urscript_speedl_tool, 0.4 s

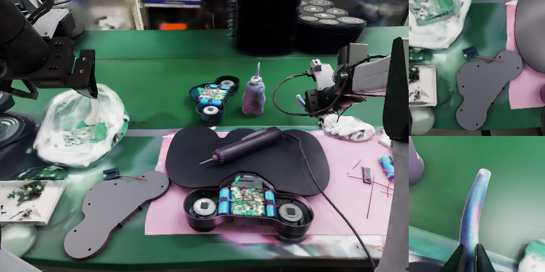R 281 467 672, -20 70 69, 97 2 26, 9. L -237 240 404, 2 89 46, 100 0 -3, 98. Camera 541, -2 64 76, 100 3 0

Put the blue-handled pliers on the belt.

speedl(in_tool([0.032, -0.009, 0.108, 0.02, -0.01, -0.02]), a=5) # right
rq_move(255) # right
speedl(in_tool([0.000, 0.000, 0.000, 0.00, 0.00, 0.00]), a=5) # left
rq_move(0) # left
